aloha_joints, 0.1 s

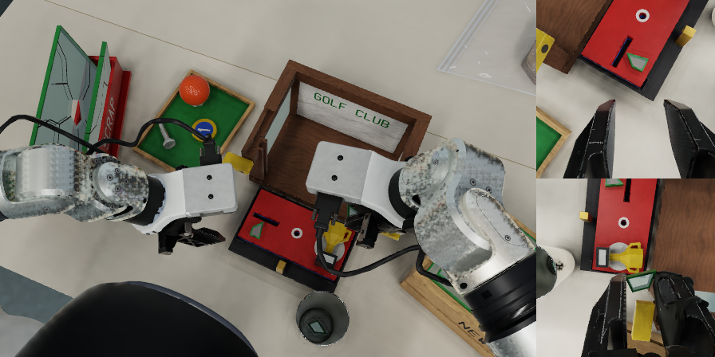R joints -104 -51 76 1 39 44 67, 292 -39 136, -5 35 -94, 98 18 2, 21. L joints -52 82 -34 -40 -84 61 -2, 228 101 81, 30 -49 -82, -84 -54 2, 34. Camera 99 -34 681, 32 17 -93, 46 -89 0
[-0.902, 1.424, -0.587, -0.690, -1.464, 1.063, -0.037, 0.41, -1.809, -0.897, 1.335, 0.021, 0.678, 0.767, 1.161, 0.25]

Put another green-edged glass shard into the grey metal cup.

[-0.873, 1.275, -0.660, -0.666, -1.308, 0.955, -0.025, 0.41, -1.751, -1.229, 1.252, -0.331, 0.803, 0.728, 1.158, 0.17]
